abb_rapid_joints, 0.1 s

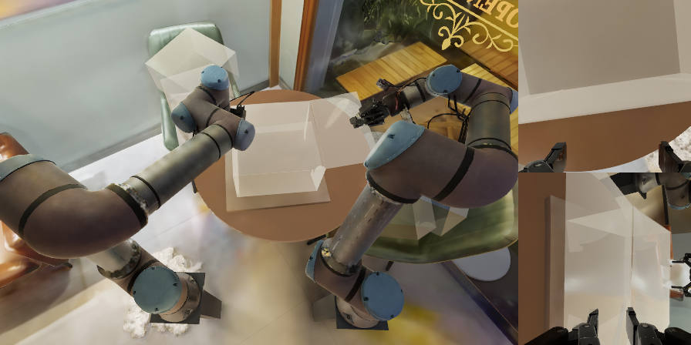R joints 58 -67 81 -62 -51 -54, 571 -308 249, -10 81 -58, -7 58 81, 30. L joints 59 -85 104 -107 -85 -118, 511 182 205, 3 10 -99, -100 5 -3, 88. Camera -84 6 1015, 50 3 -87, 3 -100 -2
T_ROB_R: MoveAbsJ [57.8,-66.7,80.7,-61.9,-51.2,-54.0], vmax, fine, tool0;
T_ROB_R: g_MoveTo 30.2;
T_ROB_L: MoveAbsJ [58.9,-85.3,103.9,-107.4,-84.6,-117.9], vmax, fine, tool0;
T_ROB_L: g_MoveTo 87.6;

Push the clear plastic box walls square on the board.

T_ROB_R: MoveAbsJ [60.2,-67.4,90.8,-79.0,-53.1,-47.5], vmax, fine, tool0;
T_ROB_R: g_MoveTo 29.5;
T_ROB_L: MoveAbsJ [58.5,-82.5,101.7,-106.9,-87.3,-127.7], vmax, fine, tool0;
